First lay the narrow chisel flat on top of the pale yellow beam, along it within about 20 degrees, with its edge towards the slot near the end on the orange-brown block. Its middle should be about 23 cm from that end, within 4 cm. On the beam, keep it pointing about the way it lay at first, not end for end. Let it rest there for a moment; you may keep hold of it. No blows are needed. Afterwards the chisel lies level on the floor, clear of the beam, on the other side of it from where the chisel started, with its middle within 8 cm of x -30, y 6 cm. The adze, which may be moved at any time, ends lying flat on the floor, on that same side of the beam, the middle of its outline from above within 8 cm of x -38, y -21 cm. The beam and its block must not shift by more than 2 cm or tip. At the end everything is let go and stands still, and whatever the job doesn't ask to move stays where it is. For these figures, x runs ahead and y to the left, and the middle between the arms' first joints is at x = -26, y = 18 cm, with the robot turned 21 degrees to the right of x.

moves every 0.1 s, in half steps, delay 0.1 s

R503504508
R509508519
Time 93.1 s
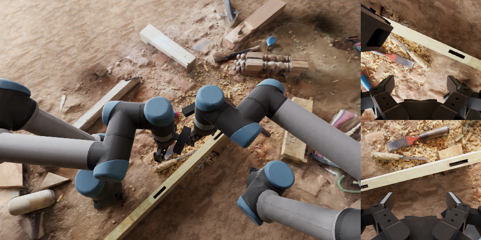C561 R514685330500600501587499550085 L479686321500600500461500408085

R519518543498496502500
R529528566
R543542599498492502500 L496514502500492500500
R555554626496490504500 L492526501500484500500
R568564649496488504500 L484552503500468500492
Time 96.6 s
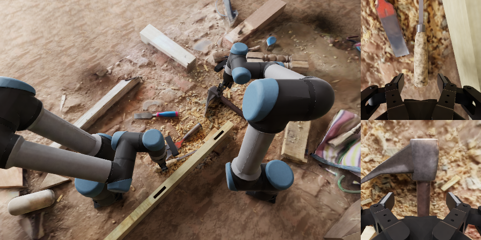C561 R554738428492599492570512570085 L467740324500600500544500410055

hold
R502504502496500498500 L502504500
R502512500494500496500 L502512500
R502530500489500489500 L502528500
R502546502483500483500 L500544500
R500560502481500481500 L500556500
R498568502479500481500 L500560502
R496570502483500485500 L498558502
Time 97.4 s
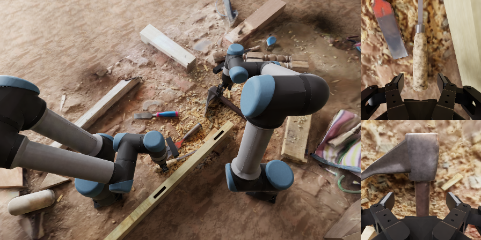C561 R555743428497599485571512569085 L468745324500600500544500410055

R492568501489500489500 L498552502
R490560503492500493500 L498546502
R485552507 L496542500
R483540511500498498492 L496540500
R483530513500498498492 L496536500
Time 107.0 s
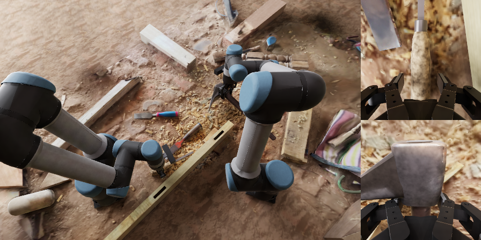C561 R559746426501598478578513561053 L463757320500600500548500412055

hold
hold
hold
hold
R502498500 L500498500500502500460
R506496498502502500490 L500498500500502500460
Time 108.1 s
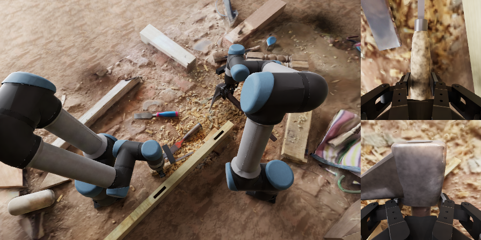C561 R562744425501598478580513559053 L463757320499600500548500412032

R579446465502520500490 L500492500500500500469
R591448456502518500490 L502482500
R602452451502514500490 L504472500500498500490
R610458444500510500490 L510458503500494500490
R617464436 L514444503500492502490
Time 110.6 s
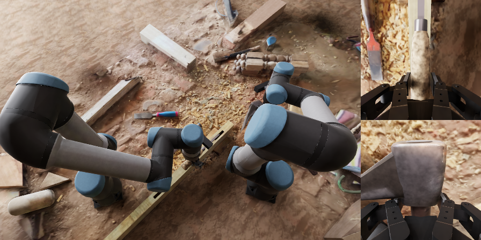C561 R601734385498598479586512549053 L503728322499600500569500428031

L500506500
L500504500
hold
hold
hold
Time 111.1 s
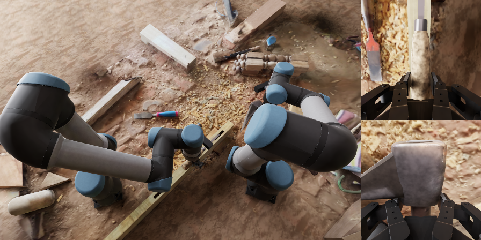C561 R601734384498598479586512549053 L503729322499600500569500428031

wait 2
R497504492500502500490 L500502500
R493506483
R485512461500506500490 L500506500
R476518440500510500490 L500510500
R469528424500510500490 L500510500
R464538413502510500490 L500510500
R466548409502506500490 L500510500
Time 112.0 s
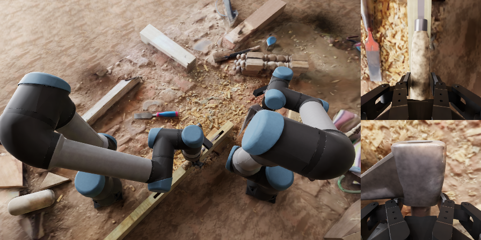C561 R598736378497598478587513547053 L503730322499600500569500428031

R470556408 L500508500
R478562410500496500490 L500506500
R484564413500490500490 L500506500
R492560415500484500490
R496554416500480500490
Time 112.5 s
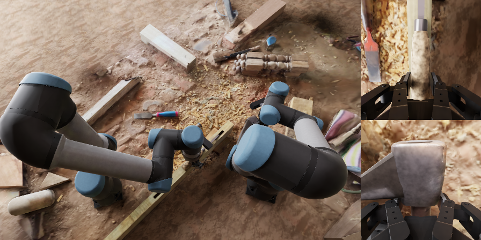C561 R594744364497598479588513547053 L503731322499600500569500428031

R502544416500476500490
R504534416500474500490
R508524416500474500490
R510516418500474500490
R509512424500476500490
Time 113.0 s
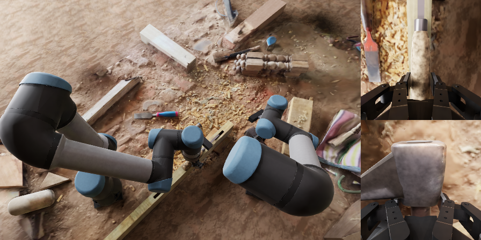C561 R595750352500598479581513557053 L503731322499600500569500428031

R509510430500478500490
R506514446500482500490
R505520460500488500490
R502524476500492500490
R501526486
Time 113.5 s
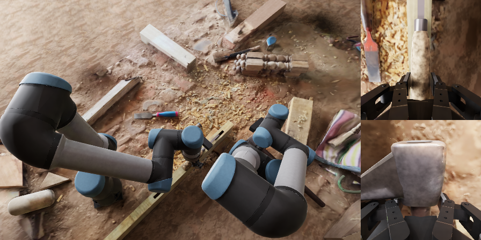C561 R596752342502598479575512565053 L503731322499600500569500428031

R501524492
R500522496
R500518498
R500516498
R500512498
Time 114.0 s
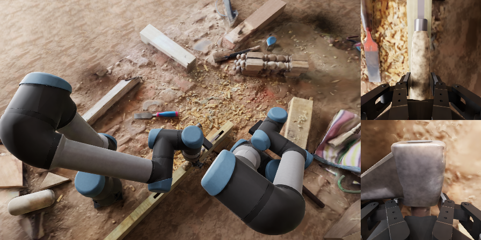C561 R596755341503598479574512566053 L503731322499600500569500428031

R500510498
R500506498
R500504500
hold
hold
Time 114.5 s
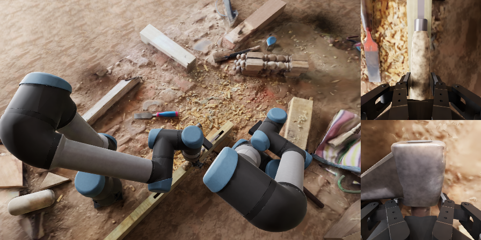C561 R596756341503598479574512566053 L503731322499600500569500428031

hold
hold
hold
hold
hold
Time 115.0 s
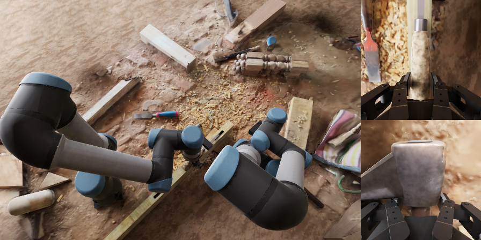C561 R596757341502598479574512566053 L503731322499600500569500428031

R500500498500500500523
R500500498500500500523
R500500500500500500523
R500498500500500500523
R500494500500500500523 L500500500
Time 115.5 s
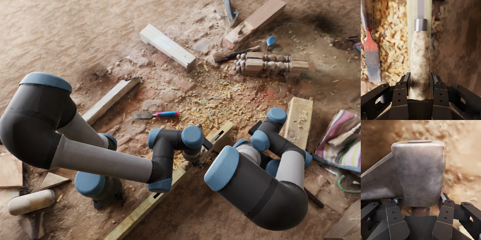C561 R596757341502598479574512566059 L503731322499600500569500428031

R502488500500500500509
R502470504 L500492500
R504452506 L500486500
R501426516 L502472494
R498406524 L507460488
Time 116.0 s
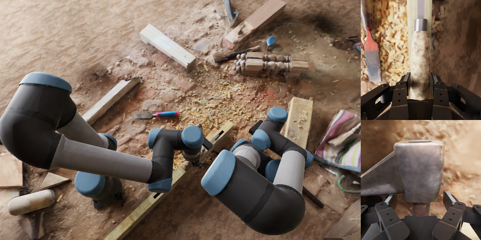C561 R596754341502598479574513566075 L503731322499600500569500428031

R493386546 L514454467
R489370565 L522452449
R484360589 L532472422
R480354607 L539492402
R478356617 L544528387
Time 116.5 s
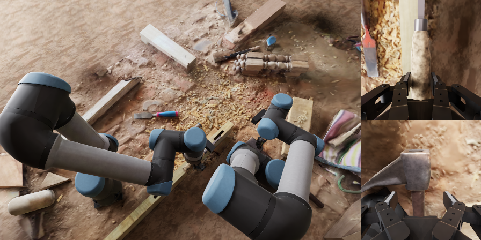C561 R595737349503598479574512566075 L505726316499600500569501428031

R475360621 L545558379
R479384603 L542586381
R482406585 L536604384
R488438557 L529612396
R491462535 L525612405
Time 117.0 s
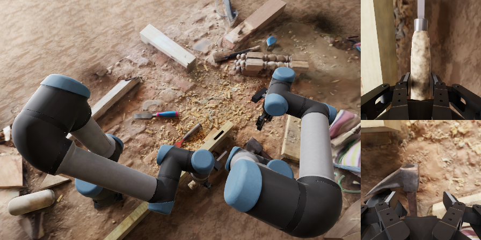C561 R593718364503598479574512566075 L511735299499600500569500428031

R495480520 L517604425
R497492510 L514594439
R498496506 L509578459
R498498504 L506566472
L503550484
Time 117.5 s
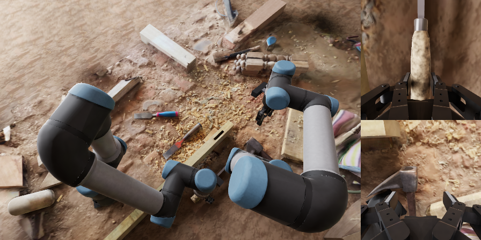C561 R592714368503598479574512566075 L514750288499600500569500428031

L501540492
L500528496
L500522498
L500514498
L500510498
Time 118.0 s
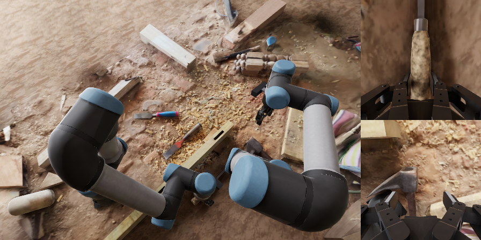C561 R592714368502598479574512566075 L514756287499600500569500428031

L500506498
L500504498
L500502498500500500524
L500500498500500500524
L500500498500500500524
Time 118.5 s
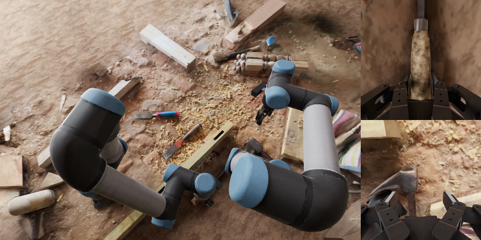C561 R592714368502598479574512566075 L514757287499600500569500428031

L500498500500500500524
L500490500500500500518
L500482500
L500456500
L500430498
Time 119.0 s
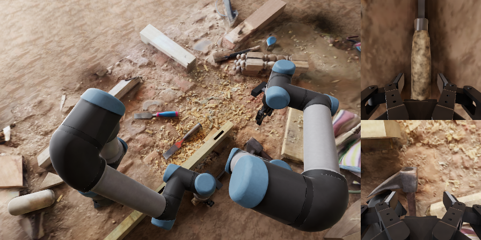C561 R592714368502598479574512566075 L514757287499600500569501428055

L496396494
L493366489
L489348487
L487338485
L487358487
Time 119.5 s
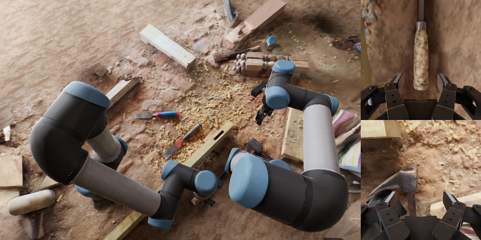C561 R592714368502598479574512566075 L513742286499600500569501428055

L489382489
L492418493
L496448496
L500468498
L500482498
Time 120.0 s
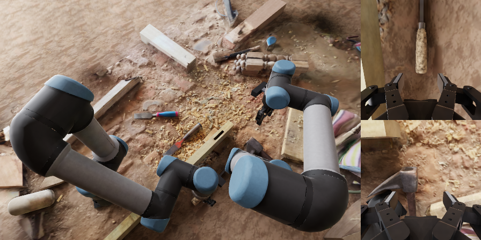C561 R592714368502598479574512566075 L511727284499600500569501428055

L502488500
L502496500
hold
hold
L500504500
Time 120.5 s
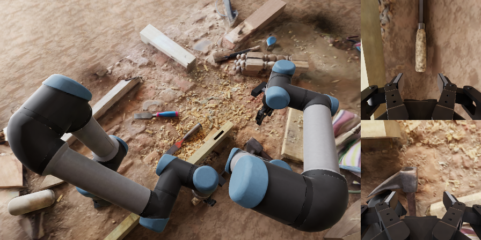C561 R592714368502598479574512566075 L511724284500600500569500428055

L500504500
L500504500
L500504502
L498504502
L498504502
L498504502
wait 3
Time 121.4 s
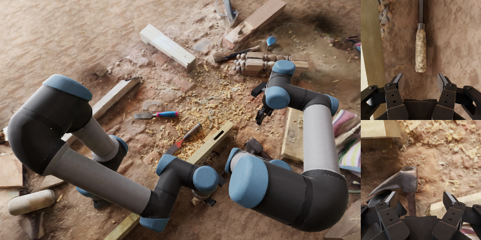C561 R592714368502598479574512566075 L511725284499600500569500428055

hold
hold
hold
hold
hold
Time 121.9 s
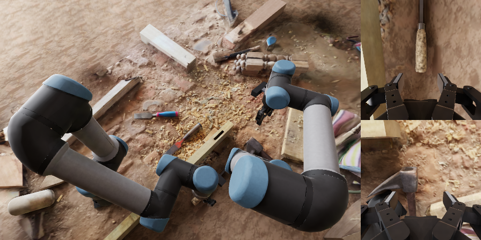C561 R592714368502598479574512566075 L511725284499600500569500428055

hold
hold
hold
hold
hold
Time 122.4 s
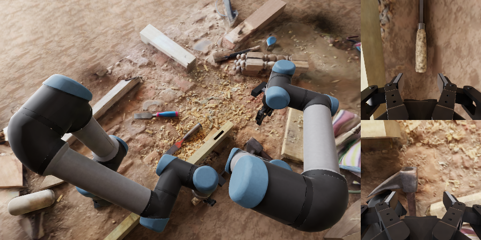C561 R592714368502598479574512566075 L511725284499600500569500428055

hold
hold
hold
hold
hold
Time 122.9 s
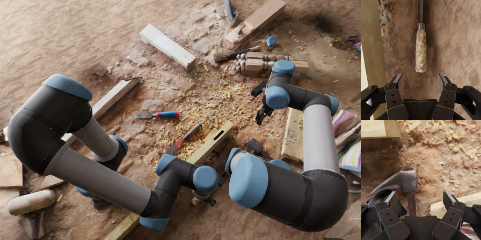C561 R592714368502598479574512566075 L511725284499600500569500428055

done
